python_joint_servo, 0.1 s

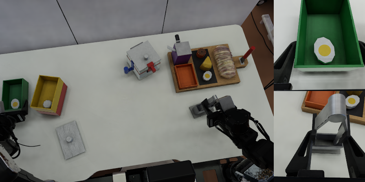R joints 27 68 -22 -13 -12 6, 257 -240 115, 82 17 -55, 23 -97 4, 46. L joints 39 113 -38 -45 -35 19, 389 523 43, 89 -1 -45, -1 -100 0, 96. Camera 71 65 922, 32 -5 -95, -15 -99 0
right.servo_j([0.475, 1.189, -0.388, -0.232, -0.207, 0.111])
right.gripper.move(0.046)
left.servo_j([0.681, 1.977, -0.665, -0.787, -0.614, 0.329])
left.gripper.move(0.096)

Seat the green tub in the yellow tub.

right.gripper.move(0.043)
left.servo_j([0.677, 1.992, -0.661, -0.813, -0.610, 0.328])
left.gripper.move(0.093)
